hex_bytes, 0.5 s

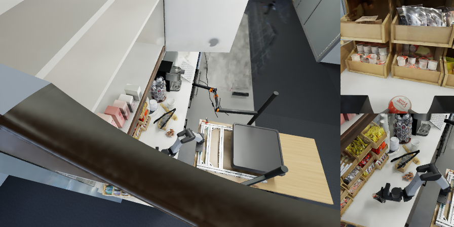R -209 1453 457, -100 9 3, 3 -1 100, 23. Camera 1719, 0 84 54, 100 0 0

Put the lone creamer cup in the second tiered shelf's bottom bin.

8517FEB45744857813C17
